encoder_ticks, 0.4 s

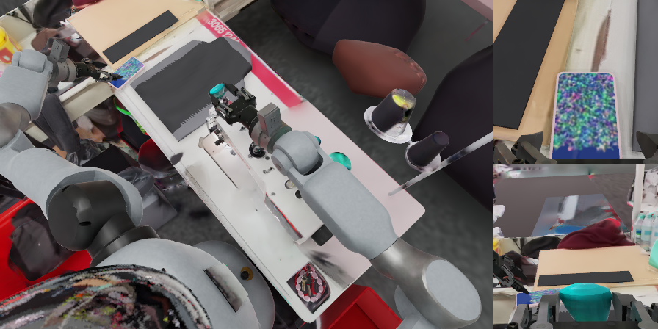R joints 9 86 -63 91 74 -13 -2, 360 390 404, 2 96 -27, 100 -2 -1, 46. L joints 120 -28 -71 -40 -52 7 51, 212 880 131, 67 14 -73, 20 -98 -1, 84. Camera 118 -10 1069, 23 27 -94, 76 -65 0
2145,3032,1332,3082,2891,1901,2022,46,3413,1731,1242,1595,1460,2124,2624,84

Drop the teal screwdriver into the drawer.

2153,2975,1338,3200,2911,1861,2088,26,3413,1731,1242,1595,1459,2124,2624,84
